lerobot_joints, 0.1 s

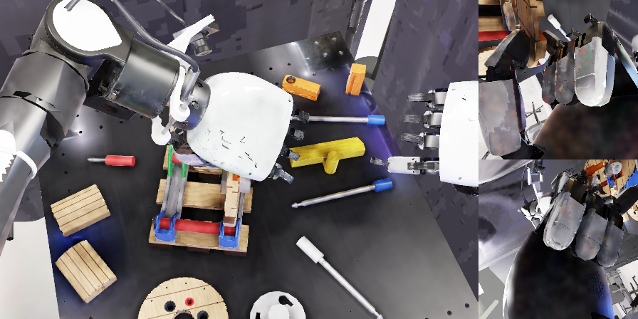R joints -32 -29 51 -67 44 -28, 390 -205 160, 1 26 -97, -41 -88 -24, 52, tips 31 109 73, 32 32 80, 25 75 6, 39 75 -6, 52 74 -22. L joints 5 -95 111 121 -83 2, 472 -12 139, -1 3 -100, -39 -92 -3, 12, tips 24 -86 66, 22 -47 69, 23 -72 9, 39 -70 -3, 56 -67 -12. Camera 171 74 698, 47 -14 -87, -29 -96 0
{"right_j1.pos": -32.2, "right_j2.pos": -29.1, "right_j3.pos": 51.3, "right_j4.pos": -66.5, "right_j5.pos": 43.7, "right_j6.pos": -27.9, "right_grip.pos": 55, "right_thumb_x.pos": 30.8, "right_thumb_y.pos": 108.6, "right_thumb_z.pos": 73.4, "right_index_x.pos": 32.3, "right_index_y.pos": 31.7, "right_index_z.pos": 80.1, "right_middle_x.pos": 24.6, "right_middle_y.pos": 74.8, "right_middle_z.pos": 6.2, "right_ring_x.pos": 39.4, "right_ring_y.pos": 75.1, "right_ring_z.pos": -6.1, "right_little_x.pos": 52.2, "right_little_y.pos": 74.2, "right_little_z.pos": -22.4, "left_j1.pos": 4.7, "left_j2.pos": -95.4, "left_j3.pos": 111.3, "left_j4.pos": 120.9, "left_j5.pos": -83.4, "left_j6.pos": 1.7, "left_grip.pos": 13, "left_thumb_x.pos": 23.7, "left_thumb_y.pos": -85.8, "left_thumb_z.pos": 65.9, "left_index_x.pos": 22.5, "left_index_y.pos": -46.9, "left_index_z.pos": 68.7, "left_middle_x.pos": 22.7, "left_middle_y.pos": -72.2, "left_middle_z.pos": 8.8, "left_ring_x.pos": 39.3, "left_ring_y.pos": -70.5, "left_ring_z.pos": -3.2, "left_little_x.pos": 55.8, "left_little_y.pos": -67.1, "left_little_z.pos": -12.2}

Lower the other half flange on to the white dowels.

{"right_j1.pos": -32.2, "right_j2.pos": -29.1, "right_j3.pos": 51.3, "right_j4.pos": -66.5, "right_j5.pos": 43.7, "right_j6.pos": -27.9, "right_grip.pos": 61, "right_thumb_x.pos": 30.9, "right_thumb_y.pos": 108.0, "right_thumb_z.pos": 73.3, "right_index_x.pos": 32.3, "right_index_y.pos": 32.1, "right_index_z.pos": 80.0, "right_middle_x.pos": 24.6, "right_middle_y.pos": 74.8, "right_middle_z.pos": 6.2, "right_ring_x.pos": 39.4, "right_ring_y.pos": 75.1, "right_ring_z.pos": -6.0, "right_little_x.pos": 52.2, "right_little_y.pos": 74.2, "right_little_z.pos": -22.4, "left_j1.pos": 4.8, "left_j2.pos": -95.7, "left_j3.pos": 111.6, "left_j4.pos": 120.6, "left_j5.pos": -83.3, "left_j6.pos": 1.8, "left_grip.pos": 0, "left_thumb_x.pos": 23.7, "left_thumb_y.pos": -85.9, "left_thumb_z.pos": 65.9, "left_index_x.pos": 22.5, "left_index_y.pos": -46.9, "left_index_z.pos": 68.7, "left_middle_x.pos": 22.8, "left_middle_y.pos": -72.2, "left_middle_z.pos": 8.8, "left_ring_x.pos": 39.3, "left_ring_y.pos": -70.5, "left_ring_z.pos": -3.2, "left_little_x.pos": 55.8, "left_little_y.pos": -67.1, "left_little_z.pos": -12.2}
